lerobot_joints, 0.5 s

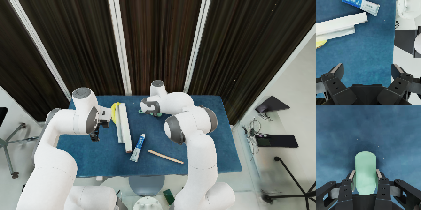R joints 13 39 5 -103 -3 141 71, 616 -48 26, -2 2 -100, -99 12 2, 33. L joints 0 -40 0 -153 1 112 45, 328 252 304, -2 2 -100, -100 1 2, 85. Camera -121 -27 1234, 56 -3 -83, 0 -100 3
{"right_j1.pos": 13.0, "right_j2.pos": 39.0, "right_j3.pos": 5.3, "right_j4.pos": -103.3, "right_j5.pos": -2.8, "right_j6.pos": 141.5, "right_j7.pos": 71.0, "right_grip.pos": 39, "left_j1.pos": 0.4, "left_j2.pos": -39.8, "left_j3.pos": -0.4, "left_j4.pos": -152.9, "left_j5.pos": 0.8, "left_j6.pos": 111.7, "left_j7.pos": 45.1, "left_grip.pos": 100}

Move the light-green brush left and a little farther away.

{"right_j1.pos": 14.5, "right_j2.pos": 40.6, "right_j3.pos": 4.0, "right_j4.pos": -101.4, "right_j5.pos": -4.4, "right_j6.pos": 141.7, "right_j7.pos": 72.1, "right_grip.pos": 0, "left_j1.pos": 0.4, "left_j2.pos": -39.8, "left_j3.pos": -0.4, "left_j4.pos": -152.9, "left_j5.pos": 0.8, "left_j6.pos": 111.7, "left_j7.pos": 45.1, "left_grip.pos": 100}
